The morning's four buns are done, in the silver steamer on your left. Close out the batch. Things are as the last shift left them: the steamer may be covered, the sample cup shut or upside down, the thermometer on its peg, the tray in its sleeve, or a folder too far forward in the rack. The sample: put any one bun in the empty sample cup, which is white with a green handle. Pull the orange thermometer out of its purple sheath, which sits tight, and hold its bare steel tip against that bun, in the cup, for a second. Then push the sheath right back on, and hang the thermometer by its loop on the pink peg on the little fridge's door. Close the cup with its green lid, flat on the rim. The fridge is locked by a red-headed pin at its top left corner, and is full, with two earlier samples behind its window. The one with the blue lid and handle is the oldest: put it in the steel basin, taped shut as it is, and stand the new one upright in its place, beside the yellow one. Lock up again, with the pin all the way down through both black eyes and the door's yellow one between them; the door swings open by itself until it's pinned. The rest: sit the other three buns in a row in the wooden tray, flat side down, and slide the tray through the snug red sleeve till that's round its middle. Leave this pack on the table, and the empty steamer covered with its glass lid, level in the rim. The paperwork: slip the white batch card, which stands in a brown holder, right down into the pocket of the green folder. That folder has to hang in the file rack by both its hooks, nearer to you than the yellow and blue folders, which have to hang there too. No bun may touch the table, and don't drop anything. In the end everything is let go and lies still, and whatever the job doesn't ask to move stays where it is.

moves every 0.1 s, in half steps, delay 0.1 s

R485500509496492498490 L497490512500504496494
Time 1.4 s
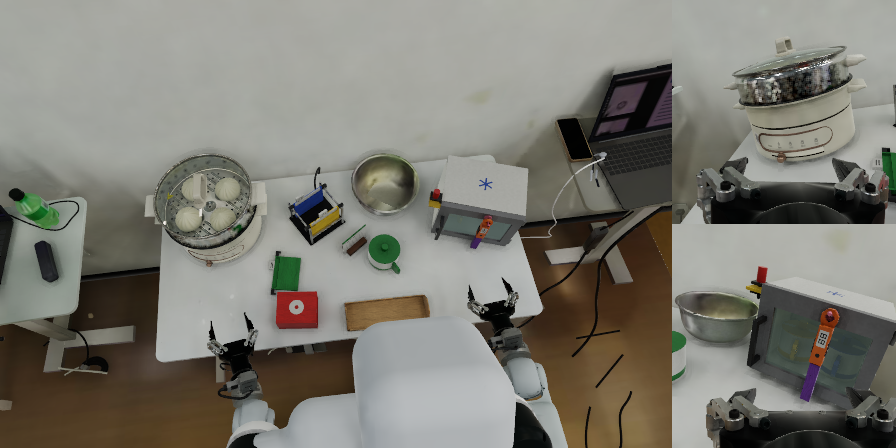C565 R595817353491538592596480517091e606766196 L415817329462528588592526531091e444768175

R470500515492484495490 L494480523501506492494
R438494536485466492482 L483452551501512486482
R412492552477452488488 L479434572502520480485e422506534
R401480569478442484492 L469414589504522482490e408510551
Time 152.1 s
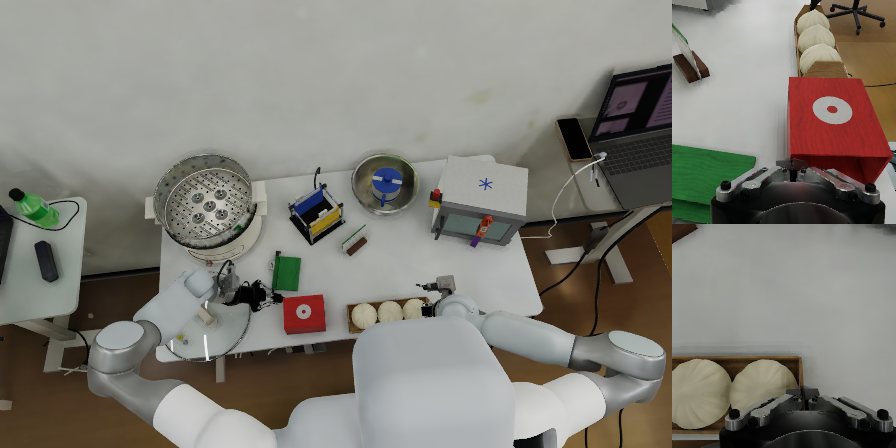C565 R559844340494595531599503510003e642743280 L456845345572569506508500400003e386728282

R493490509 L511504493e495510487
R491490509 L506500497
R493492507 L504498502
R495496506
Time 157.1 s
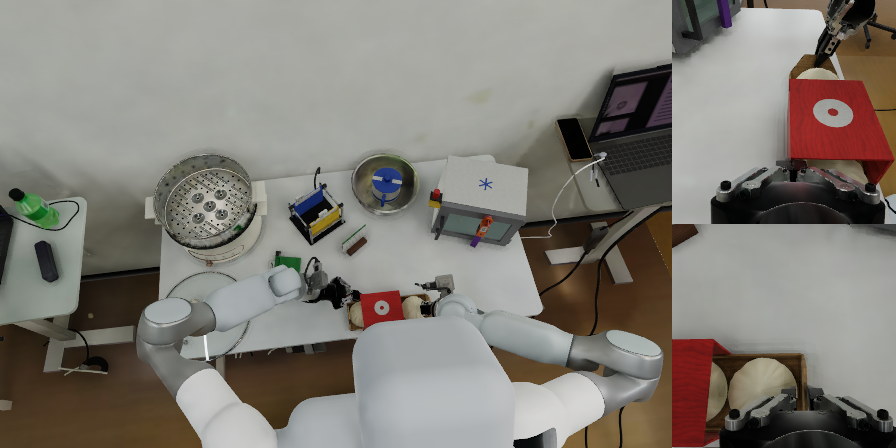C565 R558845342494594532599503510011e642744280 L516846349572569508510501400003e403739298

L530506499e514522503
Re499492508 L514504497
Re499492510 L508504497
L504504496500502500516
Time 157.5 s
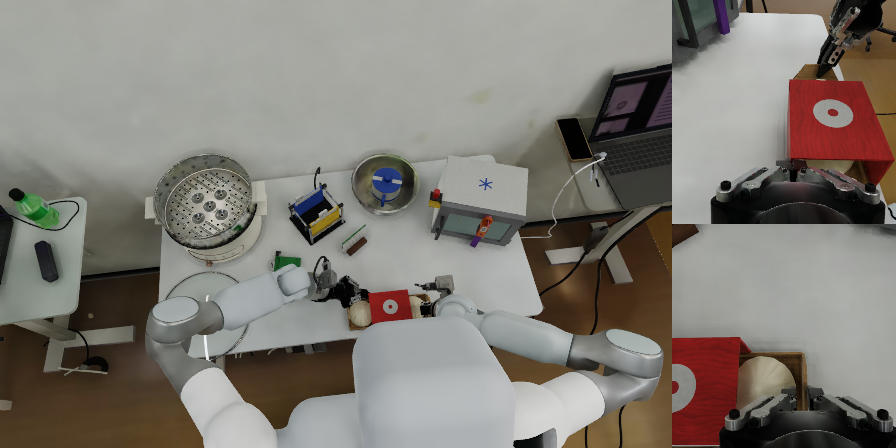C565 R558845341494595532599503510011e642743281 L521846350572569508510501400003e406742300

L504506496500502500516
L502504496500502500513
hold
hold
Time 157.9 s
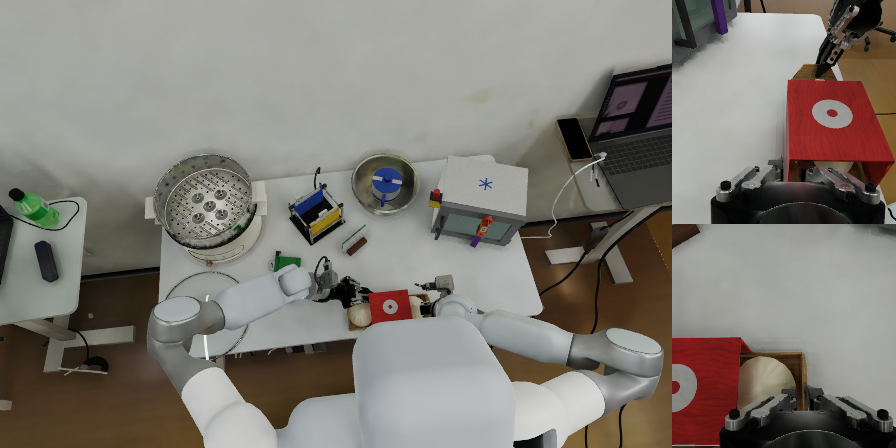C565 R558844341494594532599503510011e642743281 L521846350572569507509501400017e406742300

hold
hold
hold
R500484500 L488494499
R500466500 L474490497
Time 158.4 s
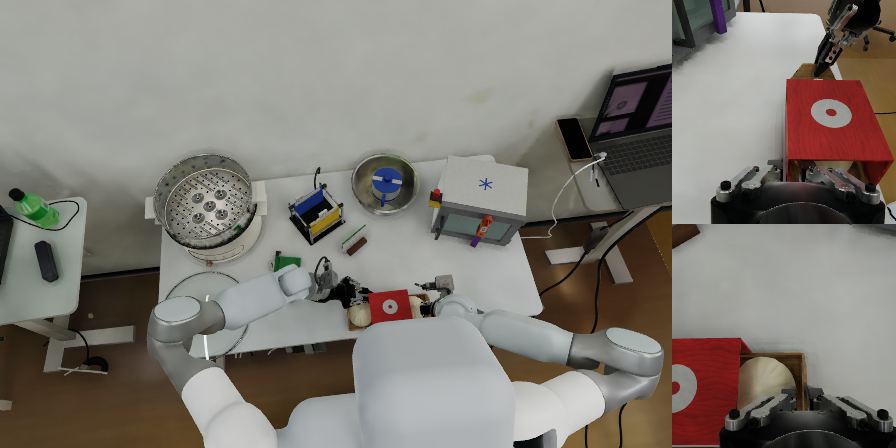C565 R558844341494595532599503510011e642742281 L521846349572569507509501400018e405742300

R495442508 L458474498
R491426513504498500500 L452462497
R457424544512490503528 L444452496500492500500
R431432568520484506528 L438450494500488502500
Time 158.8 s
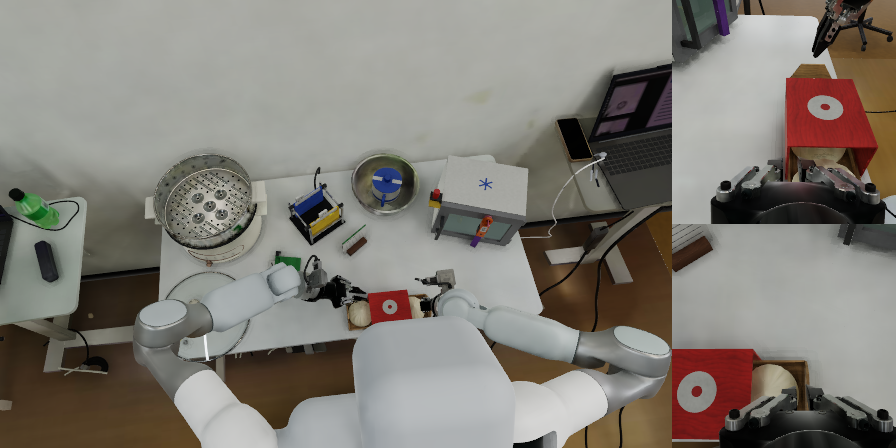C565 R556833343493594533599504511014e642740282 L513841349572569507509501400018e399738295

R408440579521482508521 L419462488498464500517
R402446577521480508506 L401476486498442500517e418488373
R397458582523480510500 L389490467496436500512e424494358
R395472582523480510500 L401484468496436498500
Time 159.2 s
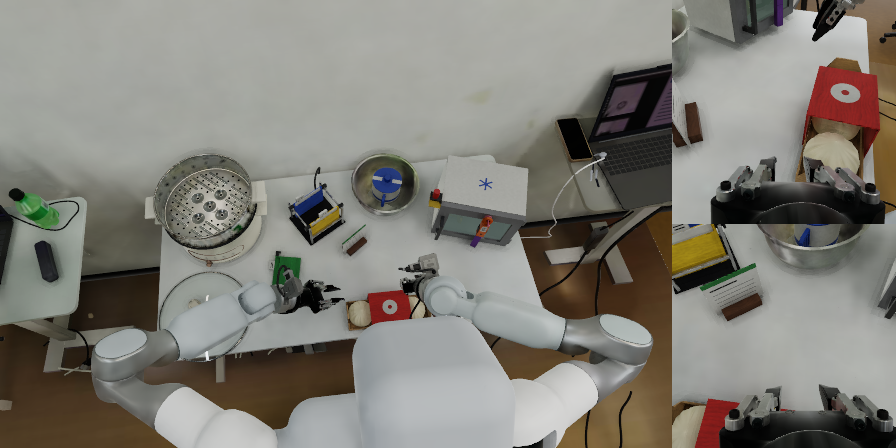C565 R539821357483588545597506525038e637745290 L493835348565570529540501408032e385732277

R395486582521480508500 L398486470496436498500
R394492580521480508500 L398486470496436500500
R396498580521480508500 L395488469496436500500
R396502580521480508500e443518553 L398486472496436498500
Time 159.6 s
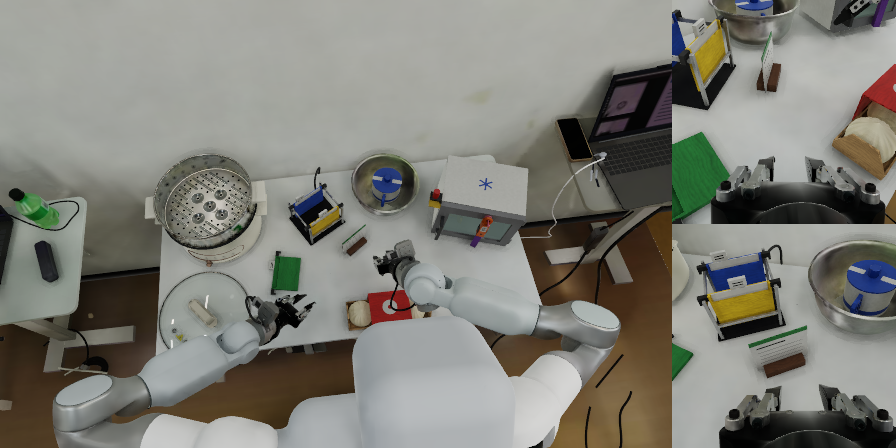C565 R519818374470578556592507540038e627751299 L470833344544571555578499438034e377728255

R398516580521480508500e439516552 L394490471496436500500
R400526580521480508500 L394488473496436500500e495490449
R408542573520482506521 L394488473496436500500e496494459
R411550570518484506521 L394488475498436500500
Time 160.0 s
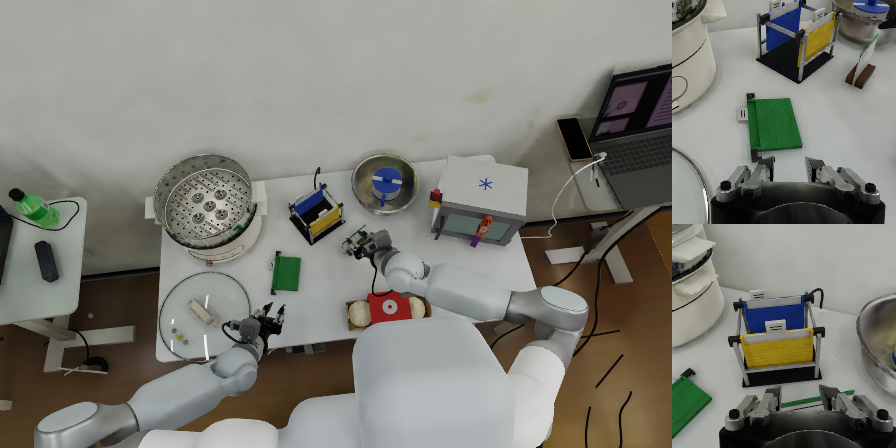C565 R499821390457566562584505553041e615755308 L446831340514572568598499482034e375724244

R433542550512488503521 L396490474498436500500
R455528532508492501510 L394490475496436500500
R478512516506496501505 L394488477496436500500
R493506505 L391486481498436502500
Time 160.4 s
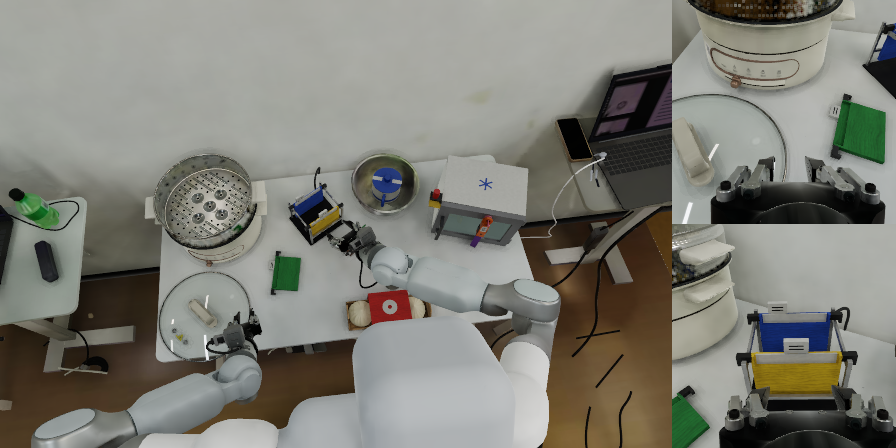C565 R488827399450559563580503560064e605759313 L422830335480574565595499530034e375724242

L399488484498438502515
L401488488500440500515
L426488495502456500513e504516502
L450490499500472502505e502514498
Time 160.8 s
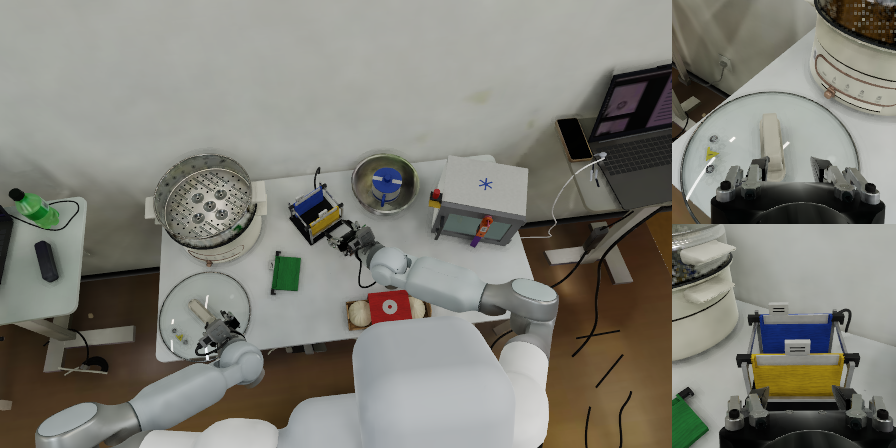C565 R487828399450559564580502561065e605759313 L402828331454575549573500568048e375726244

L478498498500486500500
L492498501
hold
hold
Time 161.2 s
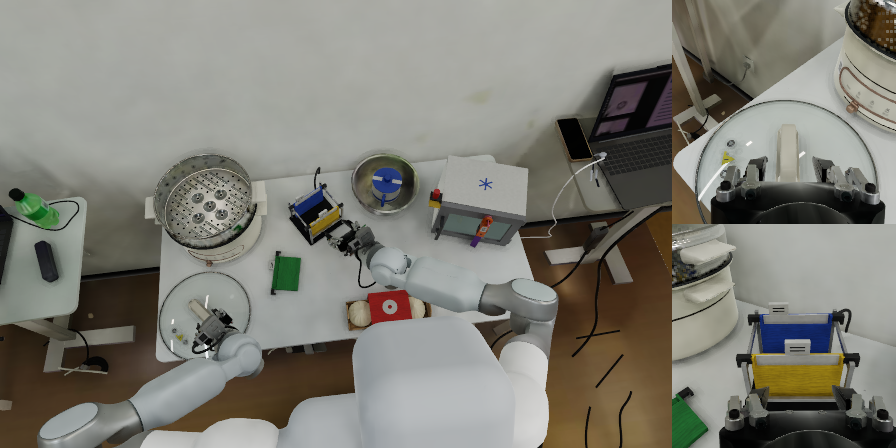C565 R487828399450559564580502561065e605759313 L397827331450574544567501575050e376728244

hold
L491510507
L482522516
L469540527
L462550534
L456554534
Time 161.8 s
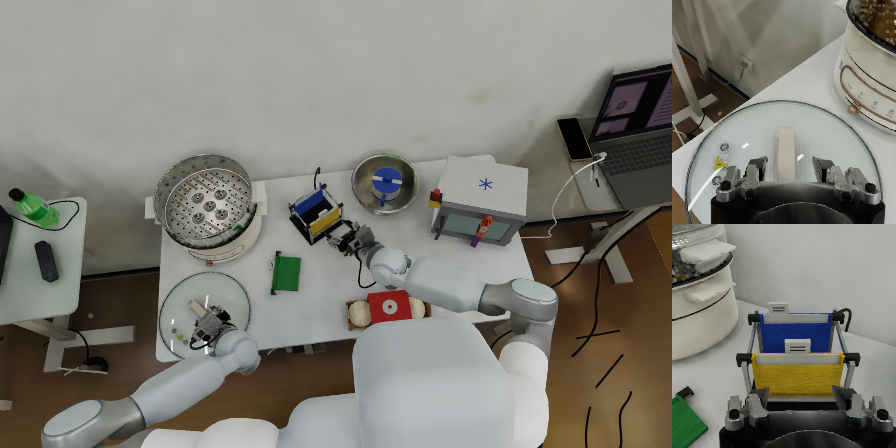C565 R487828399450559564580502561065e605759313 L394833335450574545567500574050e376730246

L459552532
L466540523
L474528518
L487514509
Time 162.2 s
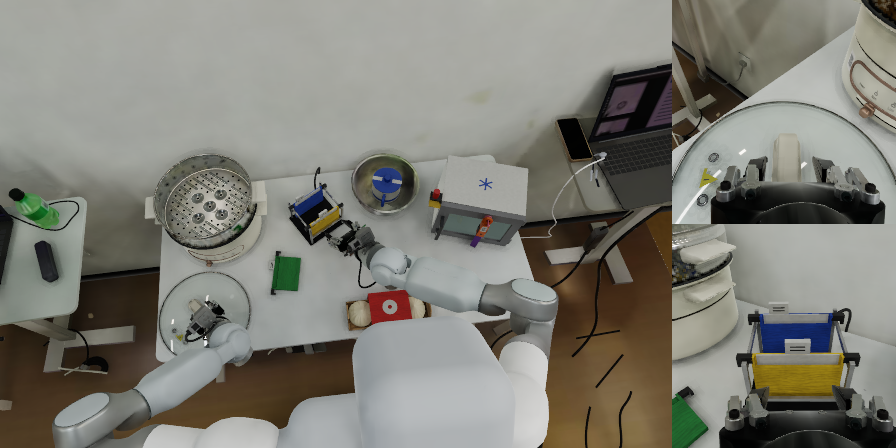C565 R487828399450559564580502561065e605759313 L387842341450574545567500574050e377734249

L496506504
L500502500498500498460
L500502500498500498460
L498498502500500500460
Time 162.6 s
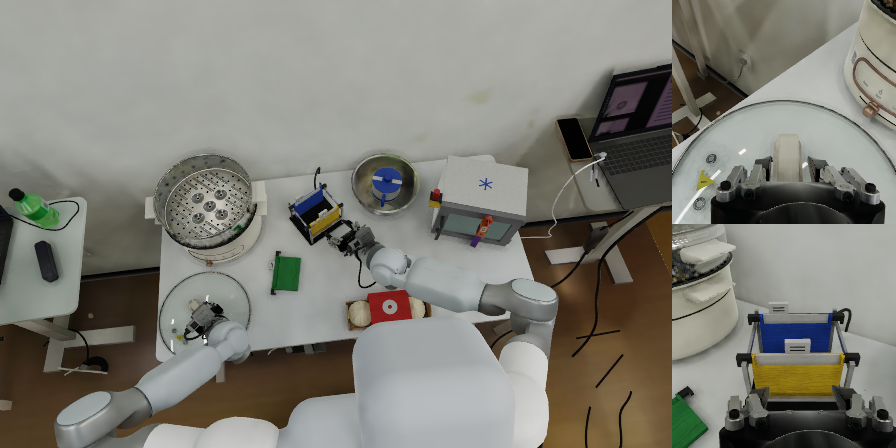C565 R487828399450559564580502561065e605759313 L386843342450575544567500575031e378735250

L498498502500500502478
L498498502500500500478
L498498502500500500478
hold
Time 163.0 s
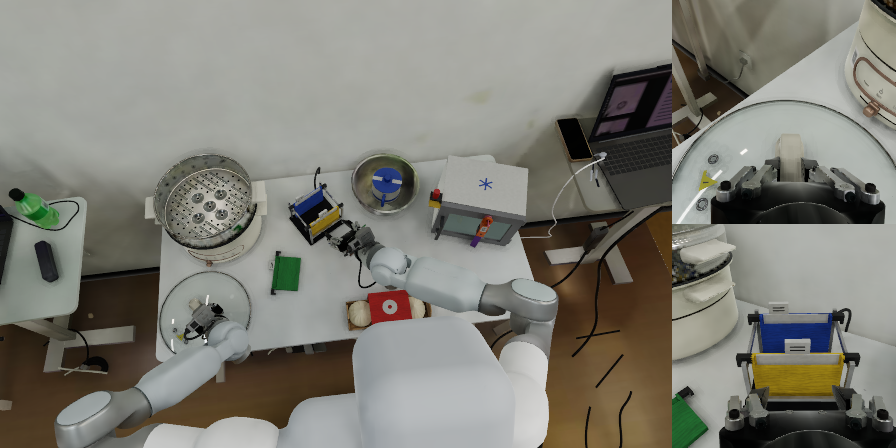C565 R487828399450559564580502561065e605759313 L386843342450575544567501574023e378735250

hold
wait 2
L498482498
L499468494
L501436492
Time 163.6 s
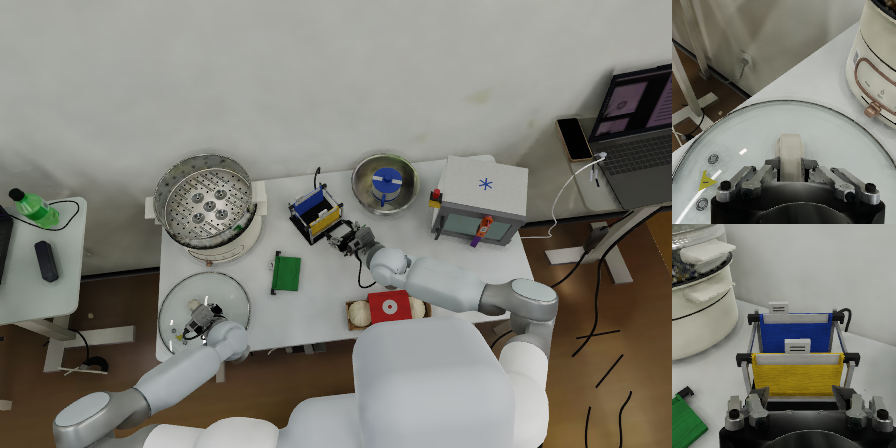C565 R487828399450559564580502561065e605759313 L385842341450575543567502575023e377733248

L505414492502504498490
L506390499502510498490
L508382501502514500490
L510374505504514500490
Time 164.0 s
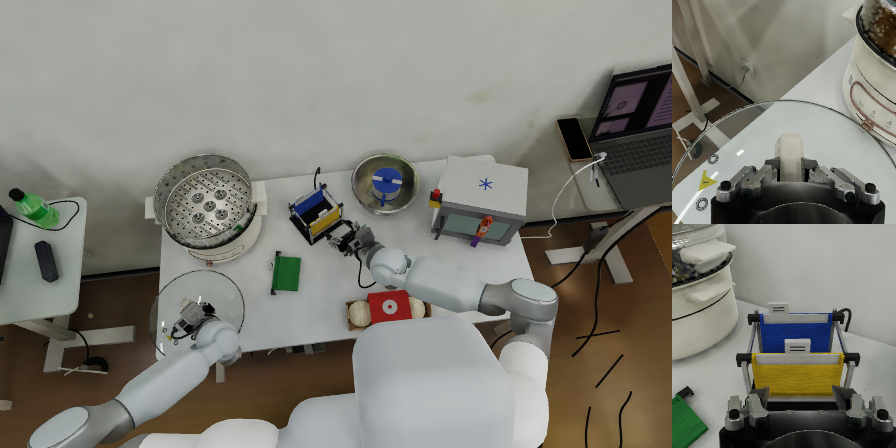C565 R487828399450559564580502561065e605759313 L384825338452576544570503572023e375723240

L510376505504514498490
L508374505506514499490
L506372505506514499490
L507374507504514500490
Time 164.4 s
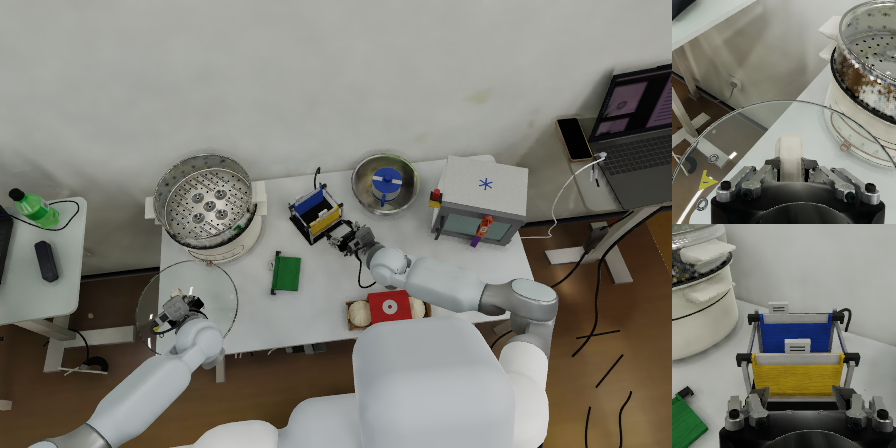C565 R487828399450559564580502561065e605759313 L385802337457576549576502565023e375709227

L507372511504514500490
L508390545506514501490e506478480
L504406579506512501490e494510523
L506450605504510500490
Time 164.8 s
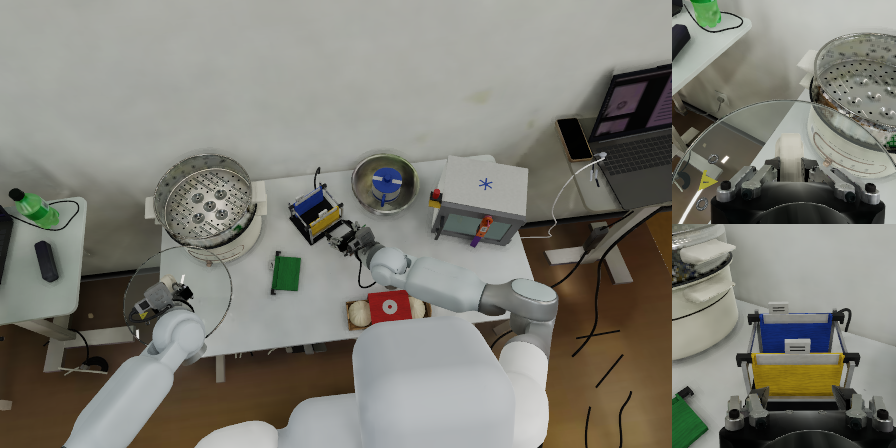C565 R487828399450559564580502561065e605759313 L386780341462576553582502557023e377704220

L502482617504506500490
L506500621
L504498623504502498490
L504496623
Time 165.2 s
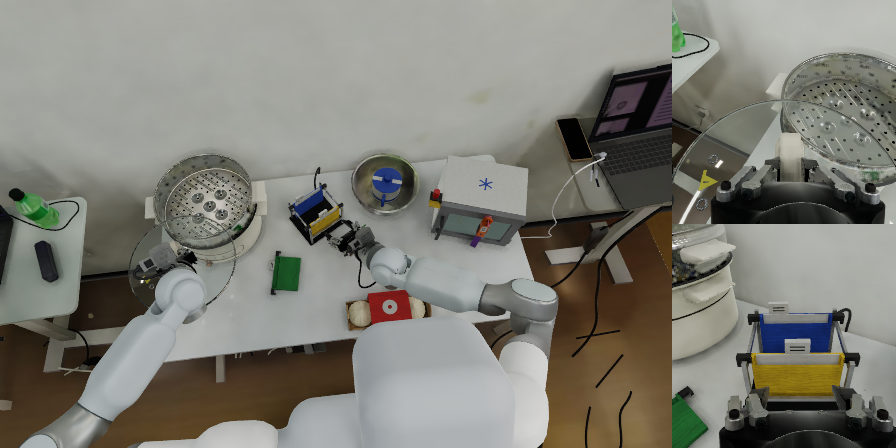C565 R487828399450559564580502561065e605759313 L388778364464575555585502553023e374718238

L502498621502502500490
L502498621502504500490
L502498621
L502500619502502498490
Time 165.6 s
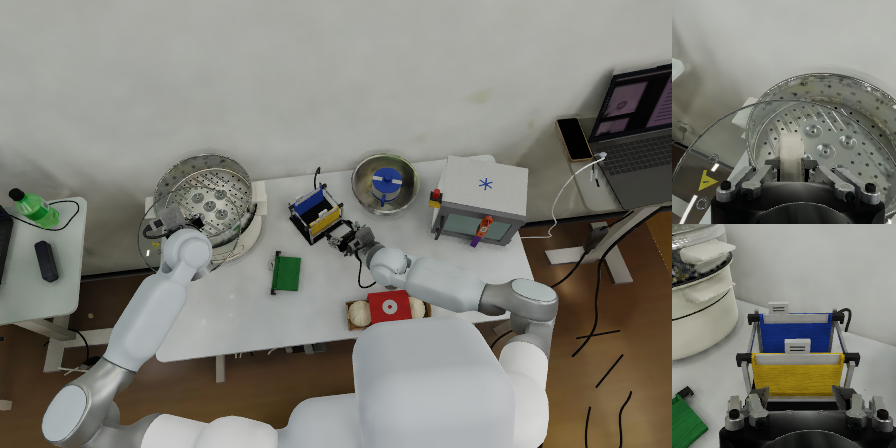C565 R487828399450559564580502561065e605759313 L389779388465575556586502550023e378730259

L506502619502504498490
L503500615
L501500611502502498490
L502498583
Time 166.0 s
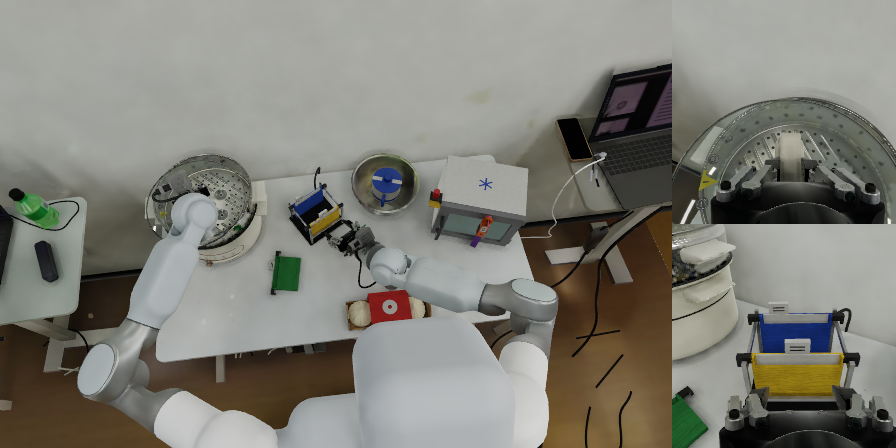C565 R487828399450559564580502561065e605759313 L390780411467575558588502548023e386735278

L499498552
L499496526e506478521
L505494513e497478508
L502490504
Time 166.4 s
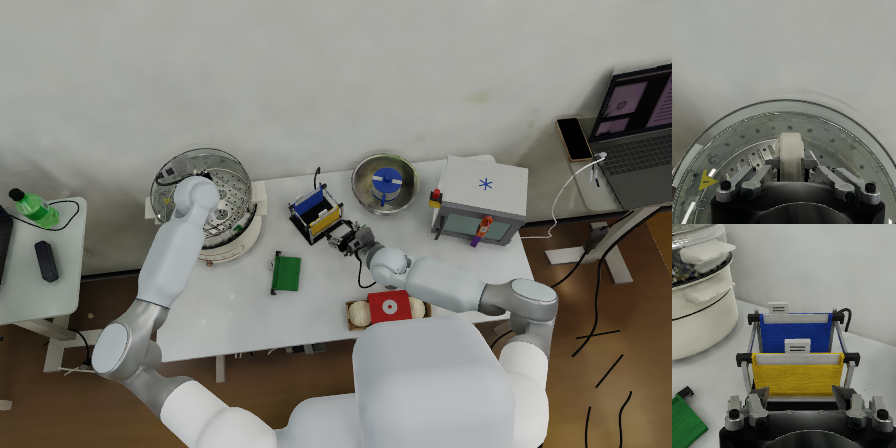C565 R487828399450559564580502561065e605759313 L390781420468575558588501548023e391734286

L498490502
L500492504
L504492504
L504494502
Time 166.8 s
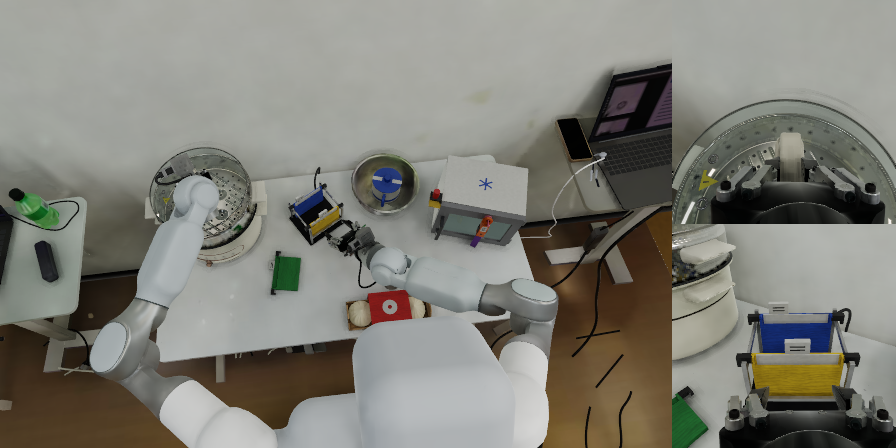C565 R487828399450559564580502561065e605759313 L390781420468575558588501548023e390733286

L504496502
L502498502
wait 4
L502504500508502505490
L502510498513502511490
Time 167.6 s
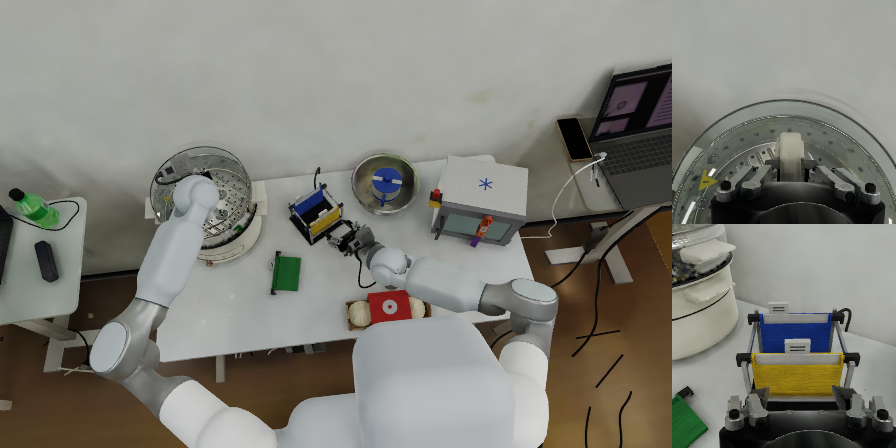C565 R487828399450559564580502561065e605759313 L390780421467573559588501548023e390733286

L507530491511502511490
L509540491507502507490
L507532487e491498487
L504520484e491490491
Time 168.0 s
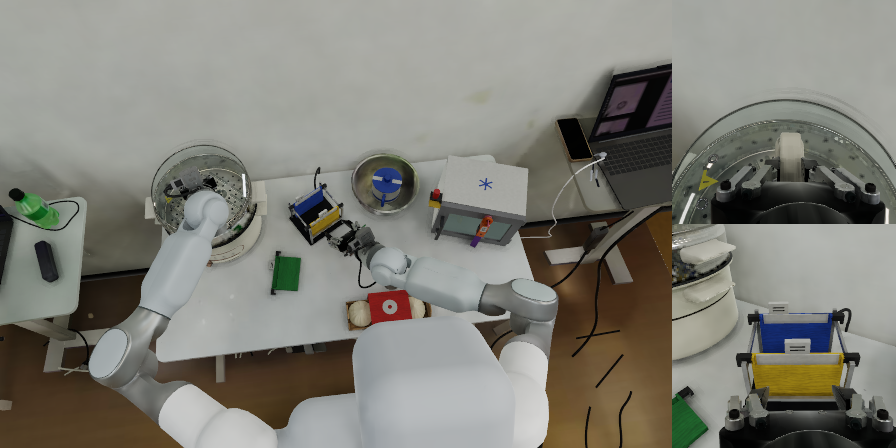C565 R487828399450559564580502561065e605759313 L391784420464567565588502547023e389736282

L503506486
L505500488
L505506492
L504512498496500498490
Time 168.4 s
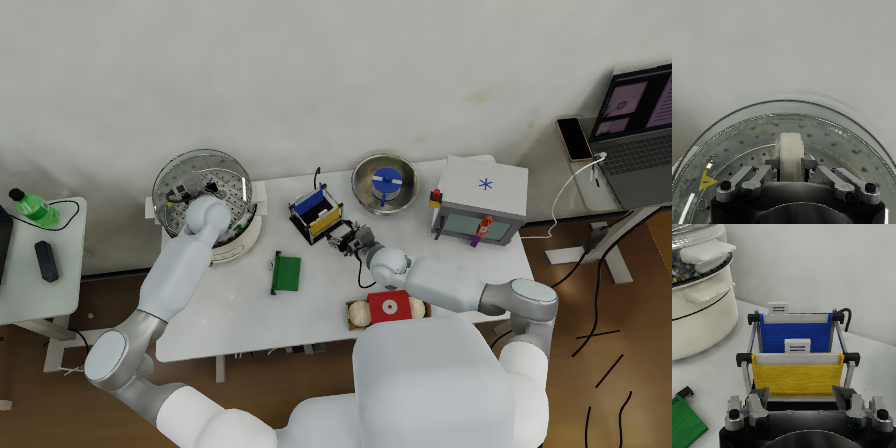C565 R487828399450559564580502561065e605759313 L391785418463566565588502547023e388734281

L502520500490500497490
L502522502488500495490
L502522502490500495490
L502522502490500495490e505484515
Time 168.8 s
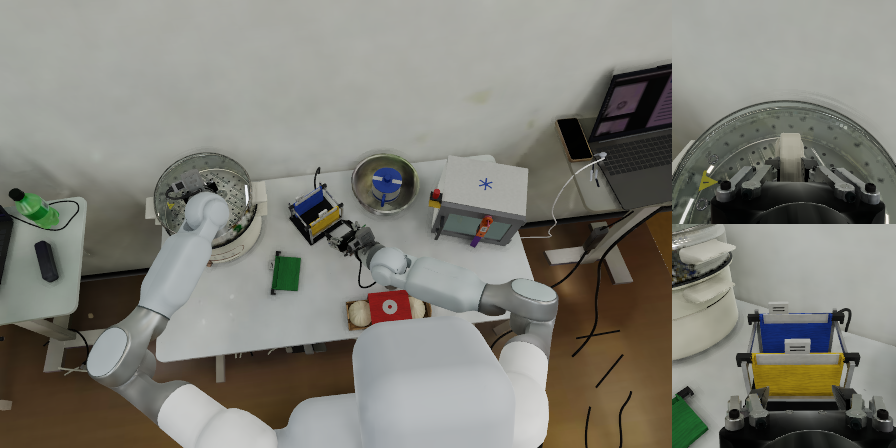C565 R487828399450559564580502561065e605759313 L391788419465570562588503547023e389734283

L502520500490500495490e503480514
L502516500492502497490
L502512500
L502510498
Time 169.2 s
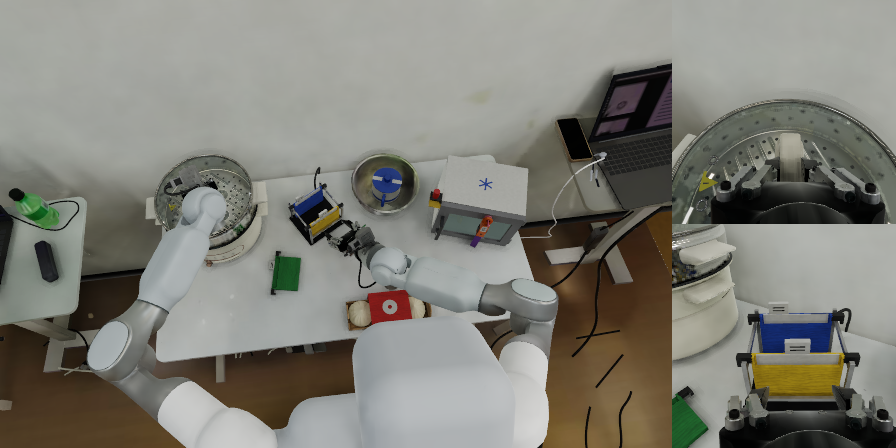C565 R487828399450559564580502561065e605759313 L391790419467574559588502547023e389732285

L502508496
L502508496
L502508496
L502508496
L502508496
L502506496
L502506498
L502506498
L502506498
L502504498
L502504498
hold
L502502498500500500526
L502502498500500500526
L500500500500500500522
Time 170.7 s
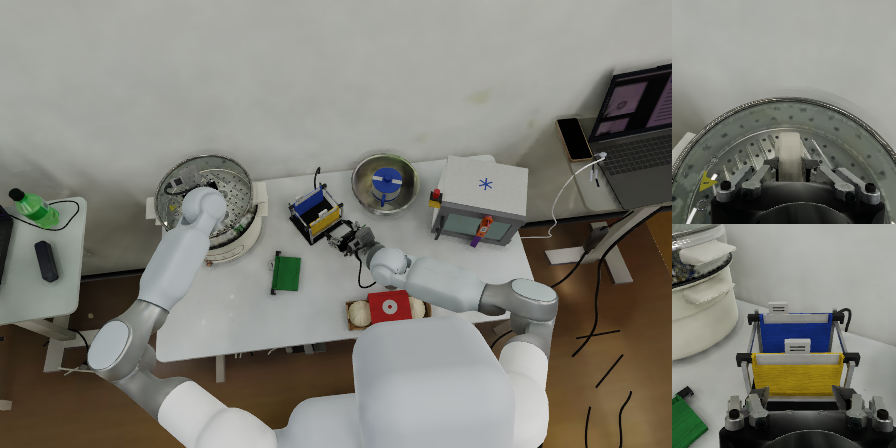C565 R487828399450559564580502561065e605759313 L392791419467575558588503546033e389732285

L496498502500498500507
L496498502
L496496502
L496496500
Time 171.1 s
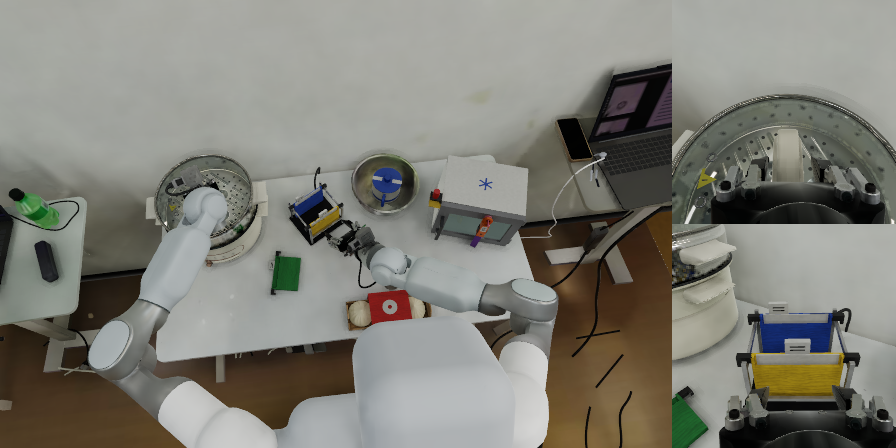C565 R487828399450559564580502561065e604759313 L392791419467575558588503547047e389732285

L498498500
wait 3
R491502511 L500484496
R482502522 L503468492
R468500535 L509440487
R459500544498498500500 L514424481
R462498542 L530444457502506500505
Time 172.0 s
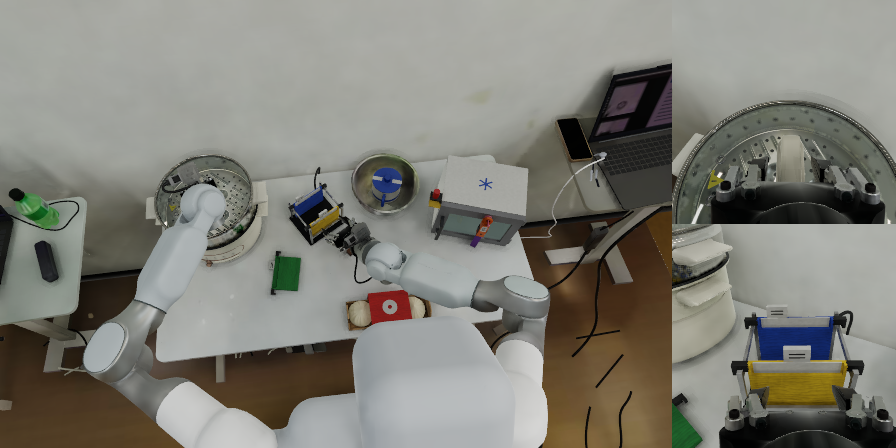C565 R484829404450559563580502561065e600760316 L392783416467575557588503548047e388730283

R468494539 L545476428500512500505e465478444
R473496533 L559516407496516500515e463484432
R473496531e463506508 L564532402498516502513
R471494531e463506508 L568546400496516502509
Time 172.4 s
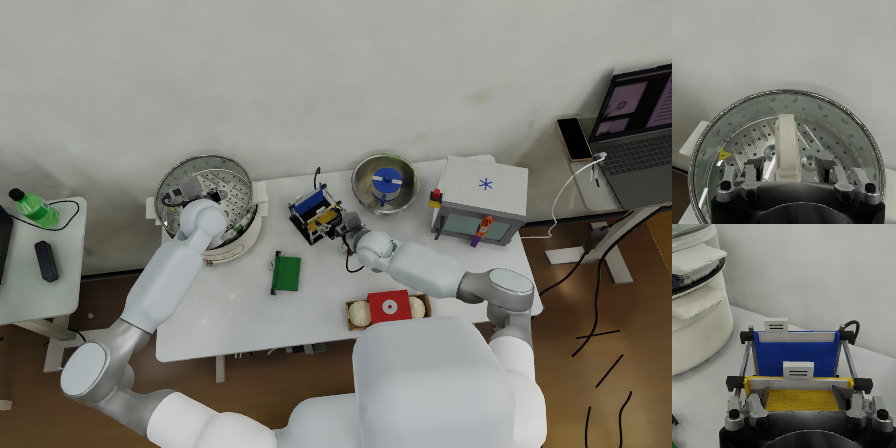C565 R478829412450560563579502561065e592759319 L400779402471575559591502542058e382726273

R471496531 L568552400496518502500
R473498531 L569558408496518502500
R473494533 L571568411496520502500
R475494530 L577574417496520500500
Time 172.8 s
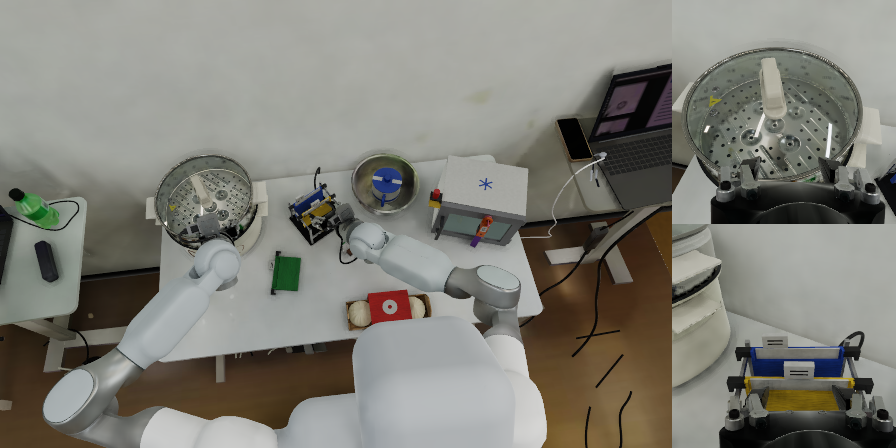C565 R474830418450560563579502561065e584760321 L413789384477576561595504531063e378726261

R475494526 L572578419494520499500
R484496515 L574582423494520499500
R491496505 L572584425494518501500
R498496502 L573588429494520501500
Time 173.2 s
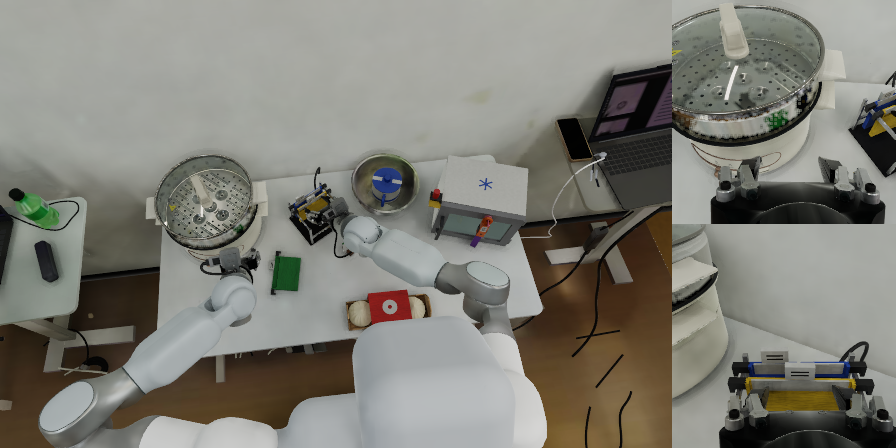C565 R470829422450560563579502561065e579759323 L427803369484577562598505518063e377727255

L577590433494522499500e507536491
L574600445492520499500e512548501
L574604459494520497500
L565604474494518499513
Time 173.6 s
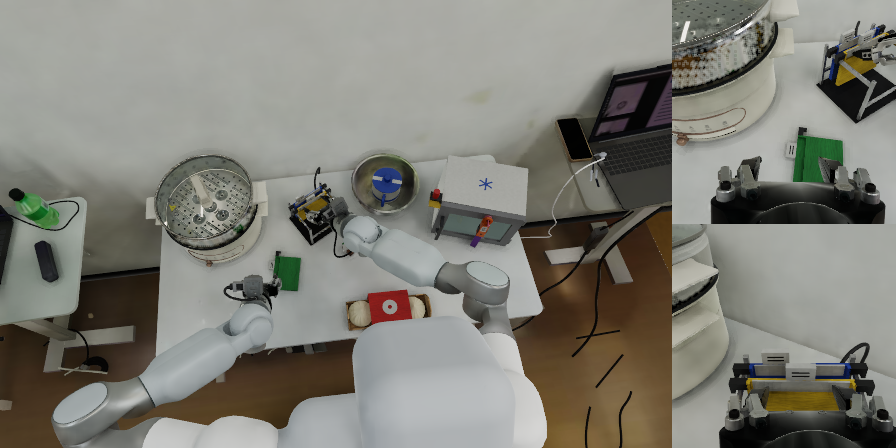C565 R470829422450560563579502561065e579759323 L441821358493578562600506504063e378734255

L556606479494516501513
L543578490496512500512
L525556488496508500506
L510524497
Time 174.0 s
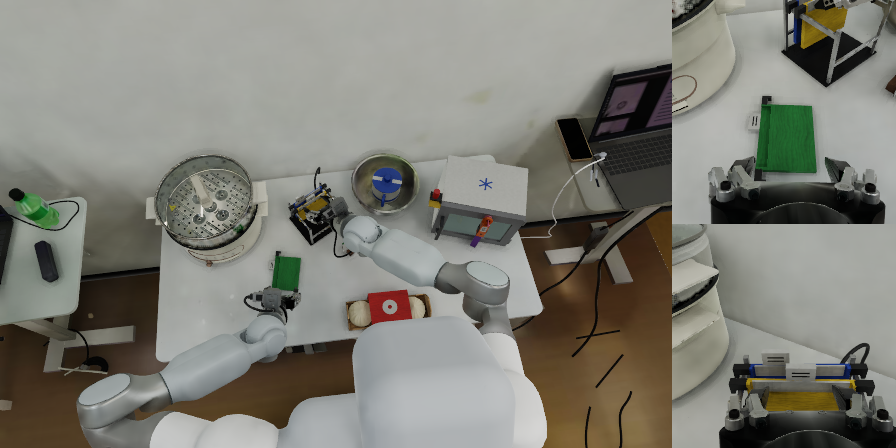C565 R470829422450560563579502561065e579759323 L451838356499580561600506493077e382742259

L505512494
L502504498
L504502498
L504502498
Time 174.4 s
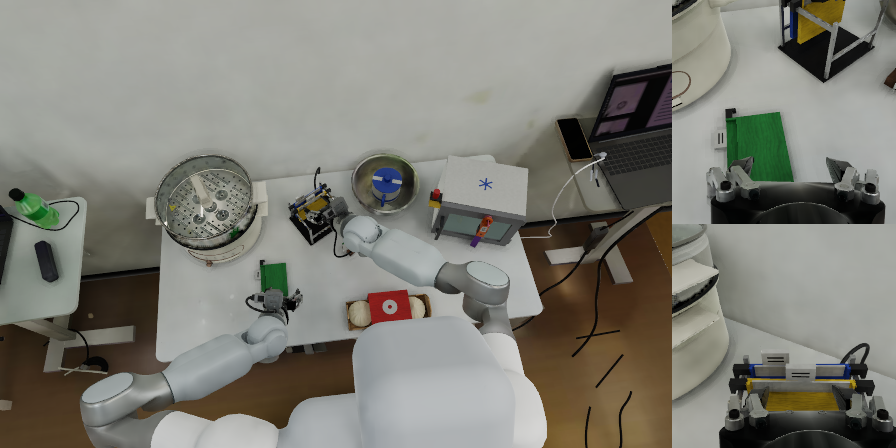C565 R470829422450559563579502561065e579759323 L452839355500580560600506493079e382743260

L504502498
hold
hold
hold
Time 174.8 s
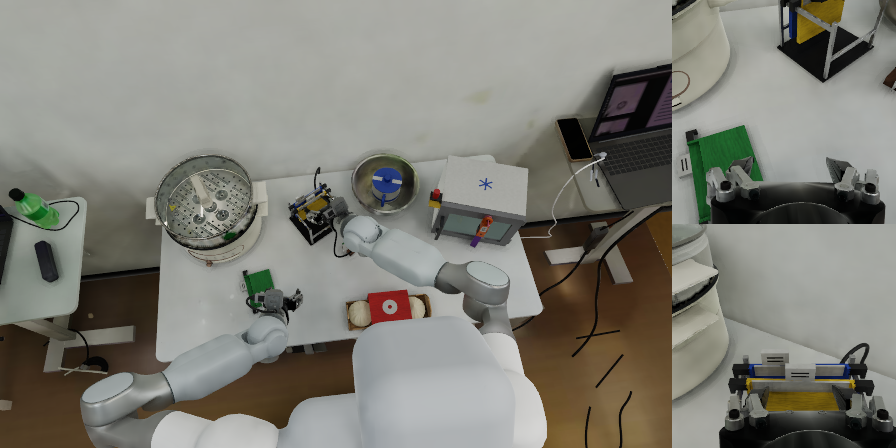C565 R470829422450560563579502561065e579759323 L452840355500580560600506492079e382743260

hold
R509492487 L487500489500490500500
R519482474 L476500480500480500500
R537472453 L456500461498462500500
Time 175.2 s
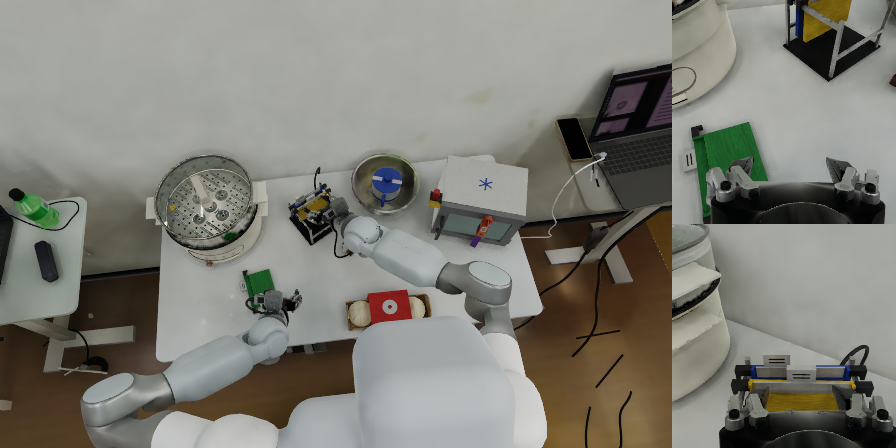C565 R471827420450559563579502561065e582759323 L450840354497580560600506497079e382744260

R548466440 L437498449500448500500
R552450439498504500500 L454498455500460498500
R550436441496506498500 L475500467498474498500
R535408447492512497490 L485498488500486500500
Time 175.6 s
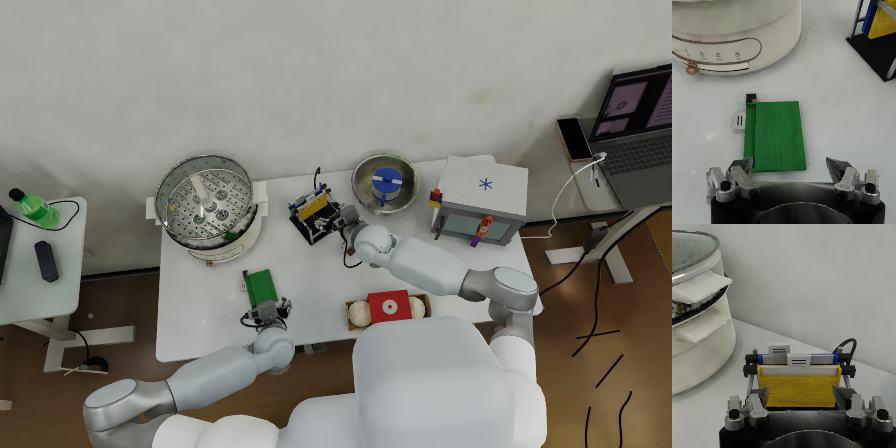C565 R479818409451560563580502560065e594758319 L440840345479580556596506527079e383746257

R527386454490518495490
R514370457490516497493
R510366457490516497500
R514372461492516495500e489452533
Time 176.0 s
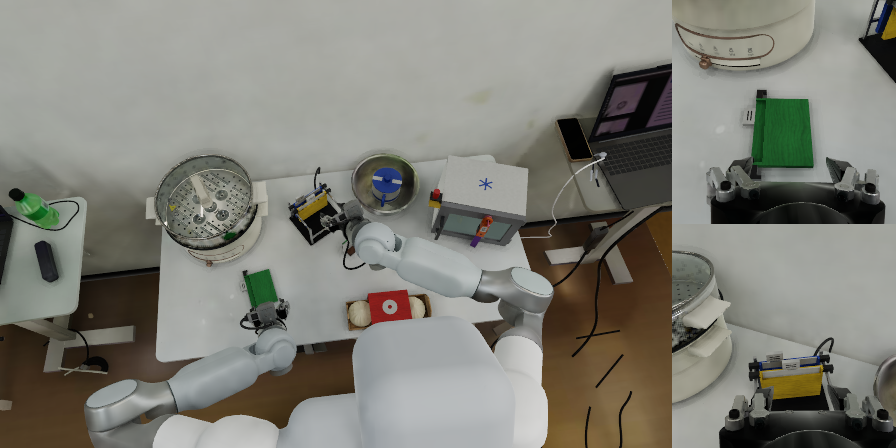C565 R486797400463568564588503548056e599754320 L439840344477580555595506530079e383747257

R504374460492514497500e484438543
R505402474496510498489
R498430484500506500489
R497470490498502498493e496466516
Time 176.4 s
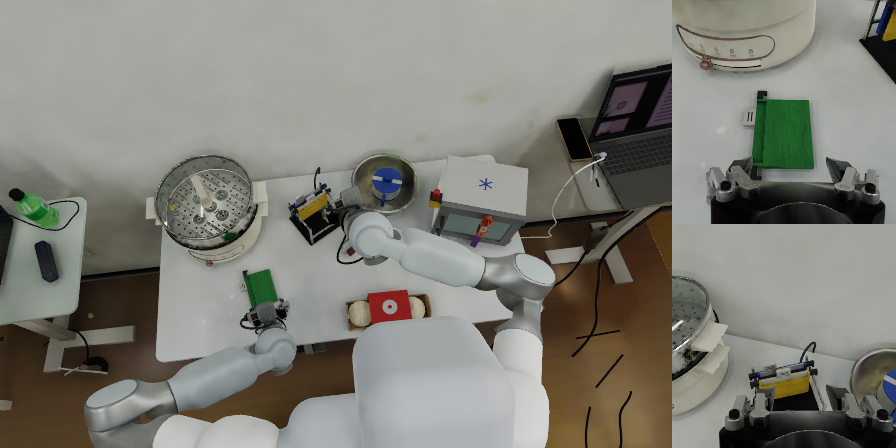C565 R489777394471572563592503539050e597746325 L439840345477580555595506530079e383747257

R492488495e501472512
hold
R504502502
R502504500
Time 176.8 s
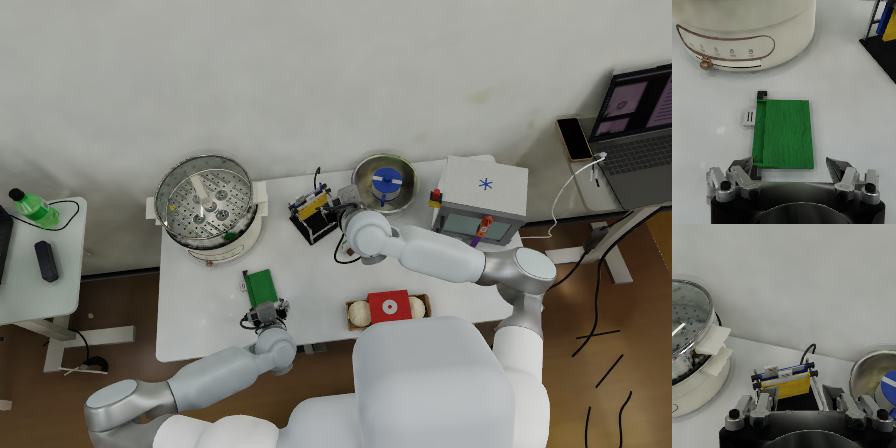C565 R488774393472572563592503539046e596742327 L439840345477580555595506530079e383747257

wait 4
L497508506
L495518514
L487536527
L482548536
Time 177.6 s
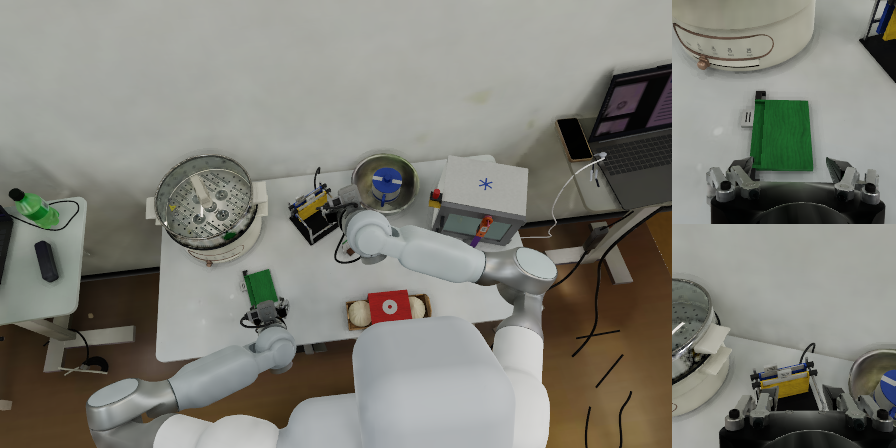C565 R488774393472573563592502538046e596742327 L439841346477580556595506530079e384747258

L478552538
L478550536
L483538526
L486528517
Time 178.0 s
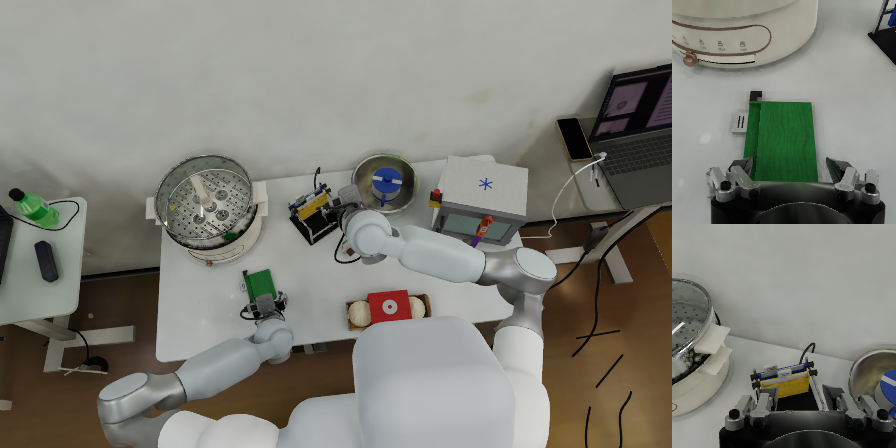C565 R488774393472573563592502538046e596742327 L436851354477580556595506530079e386751261

L493516507
L496508502
L500504500498500500460
L500504500498500500460
